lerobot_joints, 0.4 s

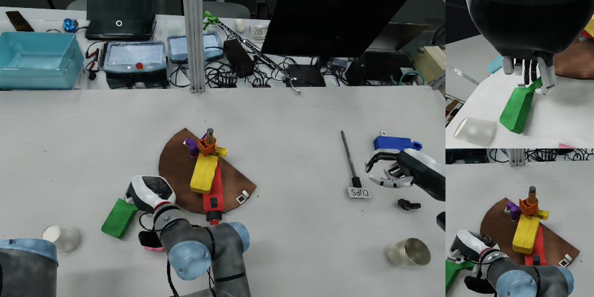R joints 40 -116 127 -193 -66 -37, 460 -506 226, 16 97 -19, 95 -21 -24, 38, tips -29 109 192, -30 162 193, -52 159 185, -19 106 114, -62 116 85. L joints -13 -158 -52 104 44 57, 445 166 57, 0 0 -100, -94 -35 0, 26, tips -66 -107 175, -63 -154 178, -84 -159 173, -37 -102 119, -79 -117 77. Camera 186 -29 844, 50 -7 -86, -6 -100 5
{"right_j1.pos": 40.0, "right_j2.pos": -116.0, "right_j3.pos": 126.9, "right_j4.pos": -192.9, "right_j5.pos": -65.9, "right_j6.pos": -37.0, "right_grip.pos": 36, "right_thumb_x.pos": -29.3, "right_thumb_y.pos": 109.2, "right_thumb_z.pos": 191.7, "right_index_x.pos": -30.0, "right_index_y.pos": 161.7, "right_index_z.pos": 192.6, "right_middle_x.pos": -51.5, "right_middle_y.pos": 159.3, "right_middle_z.pos": 185.0, "right_ring_x.pos": -18.6, "right_ring_y.pos": 106.0, "right_ring_z.pos": 113.9, "right_little_x.pos": -62.2, "right_little_y.pos": 116.1, "right_little_z.pos": 84.8, "left_j1.pos": -13.4, "left_j2.pos": -157.9, "left_j3.pos": -52.3, "left_j4.pos": 104.0, "left_j5.pos": 43.7, "left_j6.pos": 56.5, "left_grip.pos": 25, "left_thumb_x.pos": -66.0, "left_thumb_y.pos": -106.7, "left_thumb_z.pos": 175.4, "left_index_x.pos": -63.4, "left_index_y.pos": -153.9, "left_index_z.pos": 177.8, "left_middle_x.pos": -83.7, "left_middle_y.pos": -159.0, "left_middle_z.pos": 172.9, "left_ring_x.pos": -37.0, "left_ring_y.pos": -101.9, "left_ring_z.pos": 119.1, "left_little_x.pos": -79.5, "left_little_y.pos": -117.0, "left_little_z.pos": 76.9}

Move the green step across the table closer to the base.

{"right_j1.pos": 40.0, "right_j2.pos": -116.0, "right_j3.pos": 126.9, "right_j4.pos": -192.9, "right_j5.pos": -65.9, "right_j6.pos": -37.0, "right_grip.pos": 38, "right_thumb_x.pos": -29.3, "right_thumb_y.pos": 109.5, "right_thumb_z.pos": 191.5, "right_index_x.pos": -30.1, "right_index_y.pos": 161.3, "right_index_z.pos": 192.4, "right_middle_x.pos": -51.5, "right_middle_y.pos": 159.2, "right_middle_z.pos": 184.9, "right_ring_x.pos": -18.5, "right_ring_y.pos": 106.1, "right_ring_z.pos": 113.8, "right_little_x.pos": -62.2, "right_little_y.pos": 116.1, "right_little_z.pos": 84.7, "left_j1.pos": -13.4, "left_j2.pos": -158.1, "left_j3.pos": -51.8, "left_j4.pos": 103.0, "left_j5.pos": 43.9, "left_j6.pos": 57.6, "left_grip.pos": 0, "left_thumb_x.pos": -65.9, "left_thumb_y.pos": -106.7, "left_thumb_z.pos": 175.4, "left_index_x.pos": -63.4, "left_index_y.pos": -153.7, "left_index_z.pos": 177.7, "left_middle_x.pos": -83.7, "left_middle_y.pos": -159.0, "left_middle_z.pos": 172.9, "left_ring_x.pos": -36.8, "left_ring_y.pos": -102.0, "left_ring_z.pos": 118.9, "left_little_x.pos": -79.5, "left_little_y.pos": -117.0, "left_little_z.pos": 76.9}
